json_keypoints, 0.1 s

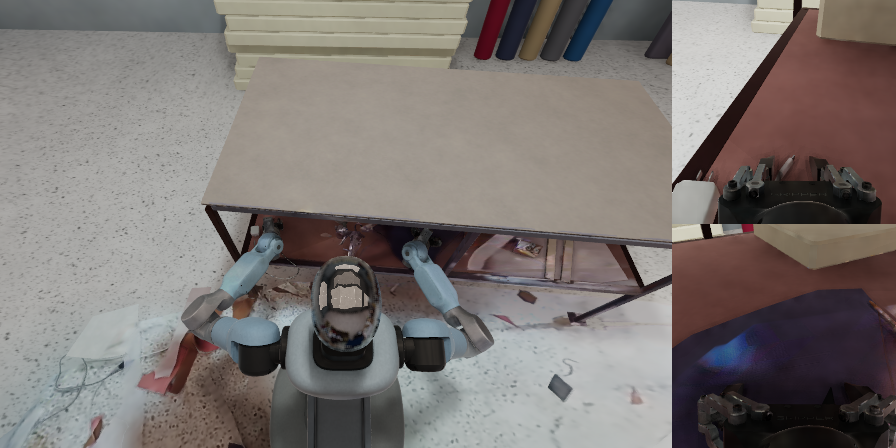R 597 -437 11, 68 -45 -58, -56 -83 -1, 103. L 669 299 9, 80 12 -59, 15 -99 0, 40. Camera -172 29 1271, 54 -2 -84, -1 -100 1
{"right": {"points": [515.6, -382.0, 80.6, 631.4, -385.8, 11.5, 562.0, -487.3, 10.3]}, "left": {"points": [573.0, 284.6, 80.0, 673.1, 269.3, 9.0, 664.4, 328.2, 9.1]}}

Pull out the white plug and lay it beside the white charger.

{"right": {"points": [515.7, -382.2, 80.2, 631.7, -385.8, 11.2, 561.9, -487.8, 10.0]}, "left": {"points": [572.8, 283.9, 81.9, 672.9, 268.5, 11.0, 664.3, 327.4, 11.1]}}
